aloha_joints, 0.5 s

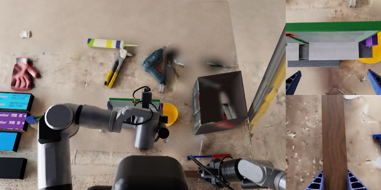R joints -23 -99 64 -121 67 -29 3, 177 -273 32, -1 53 -85, 100 0 -1, 32. L joints -99 35 -76 -110 65 89 -10, 396 -14 203, 50 0 -87, -1 -100 0, 102. Camera 55 -18 1173, 41 2 -91, 2 -100 -1
[-1.728, 0.618, -1.322, -1.917, 1.128, 1.549, -0.167, 0.99, -0.404, -1.727, 1.125, -2.108, 1.175, -0.503, 0.057, 0.31]

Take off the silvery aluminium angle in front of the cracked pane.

[-1.729, 0.620, -1.323, -1.917, 1.129, 1.549, -0.168, 1.00, -0.404, -1.719, 1.129, -2.102, 1.176, -0.493, 0.048, 0.54]
